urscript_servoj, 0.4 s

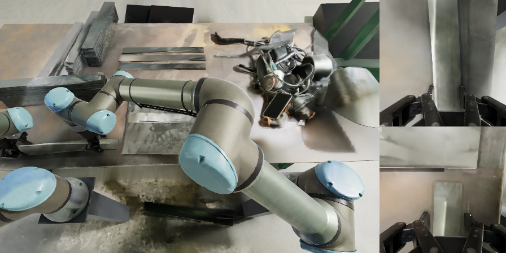R joints 155 -33 53 -110 -90 -27, 230 364 13, 0 0 -100, -100 -4 0, 66. L joints 115 -93 150 -147 -90 -66, 209 683 13, 0 0 -100, -100 -2 0, 47. Camera -117 -1 747, 50 -3 -87, -3 -100 1
servoj([2.6996, -0.5767, 0.9187, -1.9251, -1.5745, -0.4644]) # right
rq_move(62) # right
servoj([2.0026, -1.6283, 2.6110, -2.5652, -1.5763, -1.1461]) # left
rq_move(118) # left

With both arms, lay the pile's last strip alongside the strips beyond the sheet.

servoj([2.7022, -0.5694, 0.9126, -1.9198, -1.5774, -0.4550]) # right
rq_move(63) # right
rq_move(234) # left
